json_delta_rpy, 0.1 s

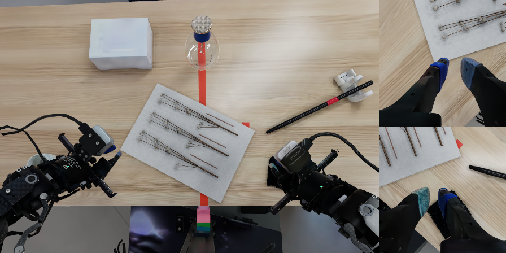R 180 -157 121, 44 39 -81, 65 -76 -1, 9. L 212 194 119, 39 -41 -82, -72 -69 0, 15. Camera 146 -4 701, 20 5 -98, -1 -100 -6

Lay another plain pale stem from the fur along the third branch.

{"right": {"position": {"x": -0.3, "y": -1.4, "z": -0.5}, "rotation": {"roll": 0.0, "pitch": 0.3, "yaw": -0.4}, "grip": 0.08}, "left": {"grip": 0.16}}
